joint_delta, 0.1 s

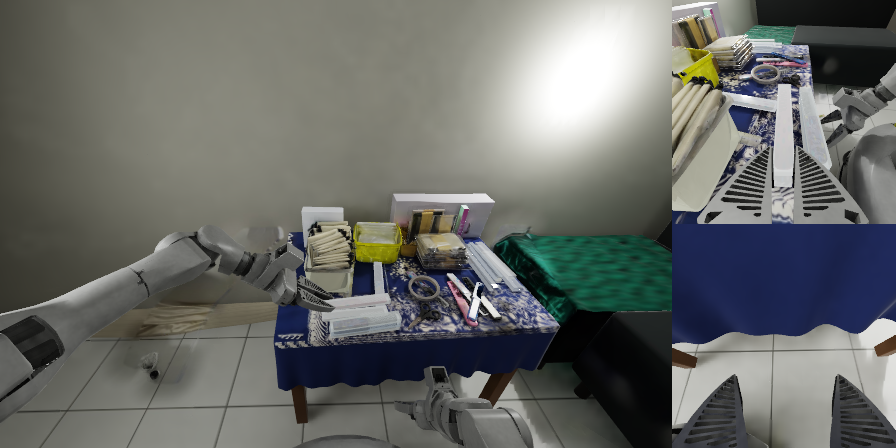R joints -68 1 0 -102 0 -55 1, 417 -217 -217, 49 2 -87, 0 -100 -3, 119. L joints 9 48 52 -84 -26 18 -59, 545 39 66, 10 -76 -64, -99 -14 1, 27. Base. Camera 41 26 633, 85 -1 -53, -2 -100 0

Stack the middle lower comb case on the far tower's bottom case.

L489487509536511467478493 B500500500
